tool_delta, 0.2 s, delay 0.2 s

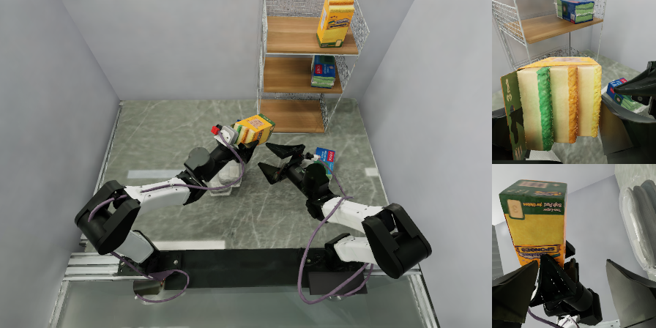R 77 740 473, -60 6 80, -23 94 -24, 85. L 13 687 511, 67 -17 72, 74 1 -68, 63. Camera 951, 1 86 51, 100 -1 0

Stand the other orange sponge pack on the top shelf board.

R502496491511501422500 L500494506490461494487
